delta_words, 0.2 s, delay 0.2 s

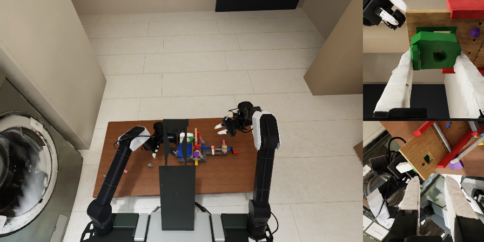R 179 923 577, -72 68 13, 50 64 -58, 27. L 27 989 567, 100 1 -1, -1 100 0, 47. Camera 1455, -2 82 57, 100 2 0

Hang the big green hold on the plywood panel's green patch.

R right 0 tipaway 0 open 1 L right 8 near 1 tipleft 1 close 45
